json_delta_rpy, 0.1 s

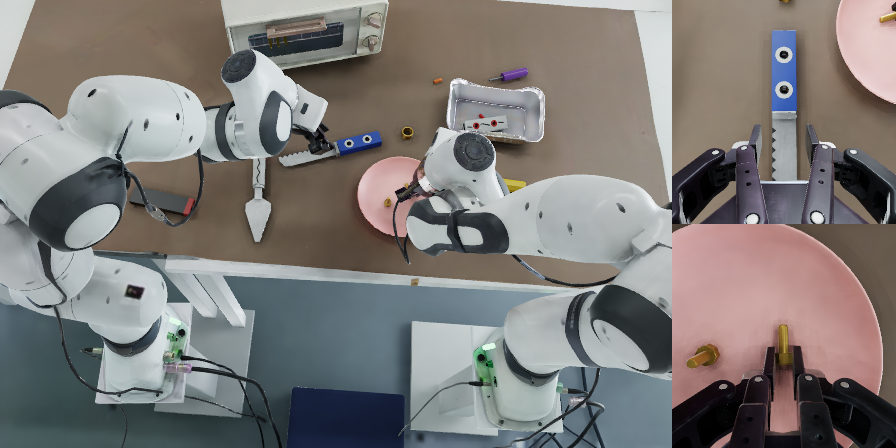R 326 -159 14, 24 16 -96, 52 -86 -1, 15. L 419 45 60, 16 -42 -89, -94 -34 -1, 43. Camera -223 -1 1111, 38 1 -92, 7 -100 2

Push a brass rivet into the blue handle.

{"right": {"rotation": {"roll": 0.0, "pitch": 0.0, "yaw": -0.2}, "grip": 0.00}, "left": {"grip": 0.50}}
